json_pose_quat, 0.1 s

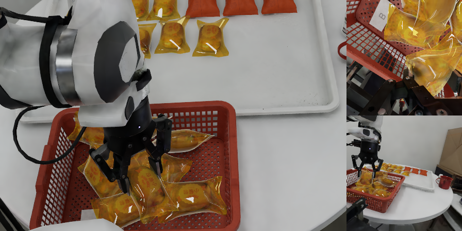R 353 21 118, -24 -8 -97, 71 -69 -12, 51. Camera -97 -209 855, 61 21 -76, 19 -97 -12
{"arm": {"position": [0.353, 0.021, 0.118], "rotation": [0.012, -0.911, -0.393, 0.127], "gripper": 0.051}}

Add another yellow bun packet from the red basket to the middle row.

{"arm": {"position": [0.356, 0.021, 0.118], "rotation": [0.011, -0.911, -0.394, 0.126], "gripper": 0.011}}
